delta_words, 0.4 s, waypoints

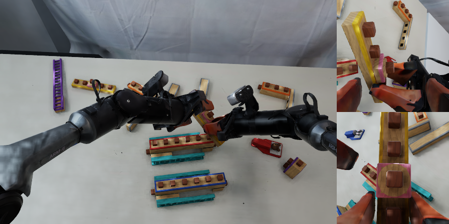R 116 605 361, -77 57 29, 59 44 68, 31. L 71 544 361, 73 58 35, 62 -79 2, 68. Camera 758, 0 83 55, 100 0 0

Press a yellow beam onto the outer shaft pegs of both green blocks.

R right 9 up 23 near 3 cw 9 tipleft 5 close 31 L right 13 down 2 away 3 tipaway 1 tipright 1 open 1
